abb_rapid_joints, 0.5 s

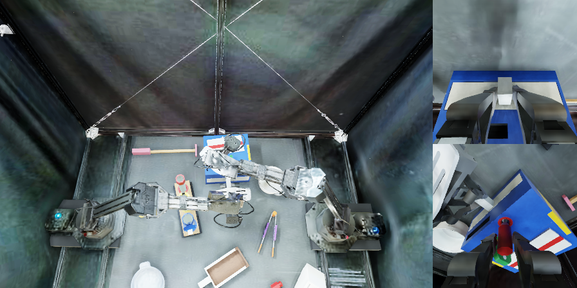R joints -18 33 -30 -17 95 114, 203 -22 159, 26 -22 -94, 66 75 0, 19. L joints 3 46 -26 37 75 77, 159 -54 58, 57 5 -82, -8 100 0, 18. Camera -223 13 1228, 44 -1 -90, 1 -100 2
T_ROB_R: MoveAbsJ [-17.9,32.9,-30.3,-17.4,94.7,114.4], vmax, fine, tool0;
T_ROB_R: g_MoveTo 19.4;
T_ROB_L: MoveAbsJ [3.3,45.5,-25.6,36.5,75.3,76.6], vmax, fine, tool0;
T_ROB_L: g_MoveTo 18.0;

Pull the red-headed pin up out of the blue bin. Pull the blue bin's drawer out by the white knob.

T_ROB_R: MoveAbsJ [-17.9,32.6,-38.1,-17.7,101.6,111.7], vmax, fine, tool0;
T_ROB_R: g_MoveTo 0.0;
T_ROB_L: g_MoveTo 0.0;
